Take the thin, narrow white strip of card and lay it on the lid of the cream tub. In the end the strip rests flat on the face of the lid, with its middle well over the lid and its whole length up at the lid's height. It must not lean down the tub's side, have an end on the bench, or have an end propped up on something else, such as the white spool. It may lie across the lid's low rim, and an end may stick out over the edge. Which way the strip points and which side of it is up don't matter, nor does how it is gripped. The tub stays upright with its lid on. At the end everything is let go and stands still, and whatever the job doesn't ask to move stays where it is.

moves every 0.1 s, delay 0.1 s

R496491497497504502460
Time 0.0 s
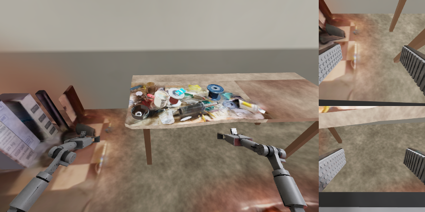C541 R608685388501566575600501498082e607634253 L390689388501568573600500499082e386633254 E500541

R491480494494508503460 L503501501
R483467492492512505460 L503500501
R478460488490515507479e470498529
R472454486489518509500e474494538 L502500500
R471454484488519508505
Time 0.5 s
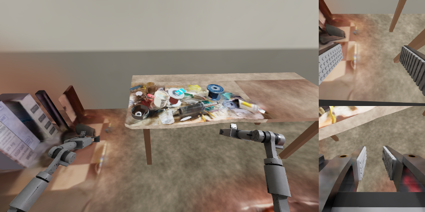C541 R601673380509579561596509474027e592633263 L390689388501568573600500499082e386633254 E500541

R466455483488519509500
R462458481487519509500e470480550
R461461479487519509500e480477548
R463463479488518508500
R460468477488518509500
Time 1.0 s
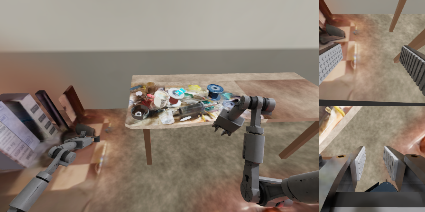C541 R581653367512594532577511437029e574624287 L390689388501568573600500499082e386633254 E500541

R457471475487519509500e477473532
R462475477488517508500e488478527
R469478481490514506500
R475484484492512505500
R479487488494509505500e498491511
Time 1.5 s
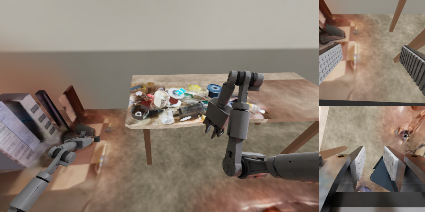C541 R562640354504600506551503414029e562612300 L390689388501568573600500499082e386633254 E500541

R486491492496506503500e508496510
R494494497498503501500
R497496499
Re504500502
hold
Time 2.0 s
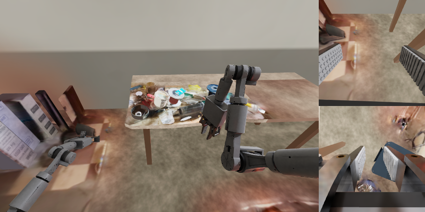C541 R556637350499600500543500410029e561609304 L390689388501568573600500499082e386633254 E500541

R502499501
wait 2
B505501500
B510502500
B514503500
B517504500
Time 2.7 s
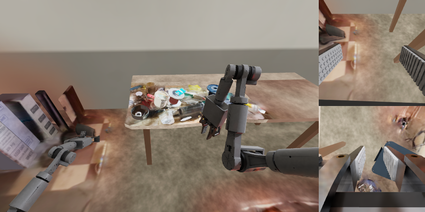C541 R556637350499600500543500410029e562609304 L390689388501568573600500499082e386633254 E500541

B518504500
B518504500
B518504500
B517504500
B517505500
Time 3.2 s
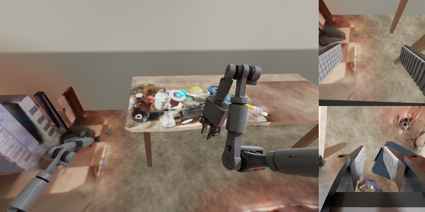C541 R556637350499600500543500410029e562609304 L390689388501568573600500499082e386633254 E500541

B517505500
B518505500
B518504500
B518504500
B517504500
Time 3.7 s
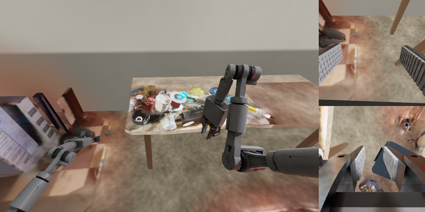C541 R556637350499600500543500410029e562609304 L390689388501568573600500499082e386633254 E500541

B517505500
B517505500
B518505500
B518504500
B518504500
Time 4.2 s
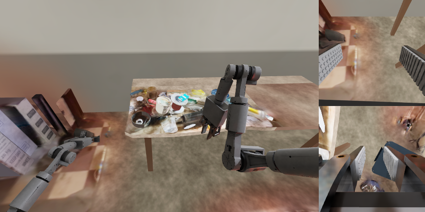C541 R556637350499600500543500410029e562609304 L390689388501568573600500499082e386633254 E500541

B518504500
B517505500
B517505500
B517505500
B517504500
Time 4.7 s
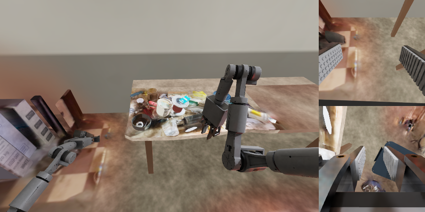C541 R556637350499600500543500410029e562609304 L390689388501568573600500499082e386633254 E500541

B518504500
B518504500
B518505500
B518505500
B517505500
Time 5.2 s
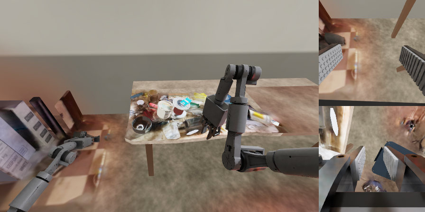C541 R556637350499600500543500410029e562609304 L390689388501568573600500499082e386633254 E500541

B517504500
B517504500
B517504500
B518505500
B518505500
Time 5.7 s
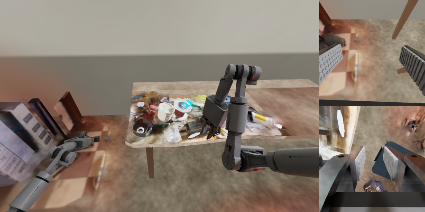C541 R556637350499600500543500410029e562609304 L390689388501568573600500499082e386633254 E500541

B518505500
B518504500
B517504500
B517504500
B517505500
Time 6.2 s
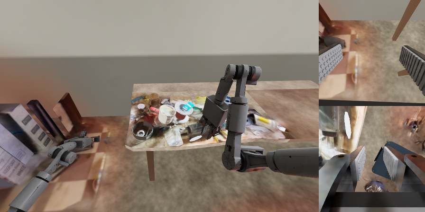C541 R556637350499600500543500410029e562609304 L390689388501568573600500499082e386633254 E500541

B518505500
B518505500
B518504500
B518504500
B517504500
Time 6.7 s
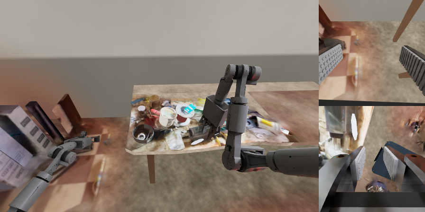C541 R556637350499600500543500410029e562609304 L390689388501568573600500499082e386633254 E500541

B517505500
B517505500
B517505500
B518504500
B518504500
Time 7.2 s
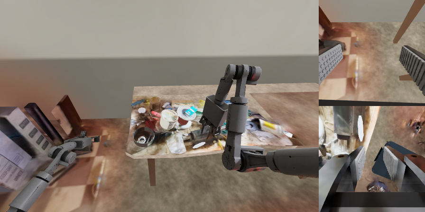C541 R556637350499600500543500410029e562609304 L390689388501568573600500499082e386633254 E500541

B518504500
B518505500
B517505500
B517505500
B517504500
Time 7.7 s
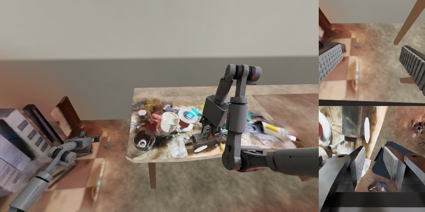C541 R556637350499600500543500410029e562609304 L390689388501568573600500499082e386633254 E500541

B518504500
B518504500
B518505500
B518505500
B517505500
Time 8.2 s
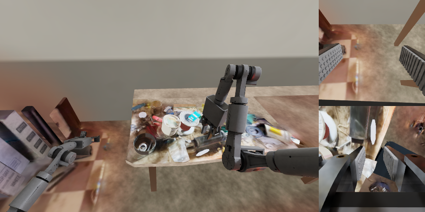C541 R556637350499600500543500410029e562609304 L390689388501568573600500499082e386633253 E500541

B512503500
B508502500
hold
hold
hold
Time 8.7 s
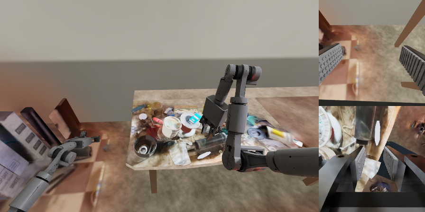C541 R556637350499600500543500410029e563610303 L390689388501568573600500499082e386633254 E500541

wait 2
R499509497500497500500
R499519493500494500500
R499530489500490500500e520521483
R499538487500487500500e527525479
R502545488499486499500
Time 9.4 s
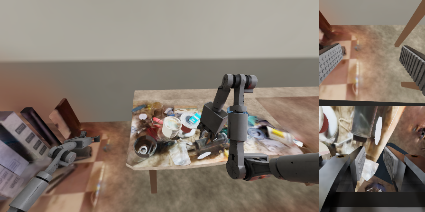C541 R555646347499600501554501416029e567615298 L390689388501568573600500499082e386633254 E500541

R500549489499485499500
R500545492499491500500e525518479
R501540494499497500500e526513486
R504531497
R502524498
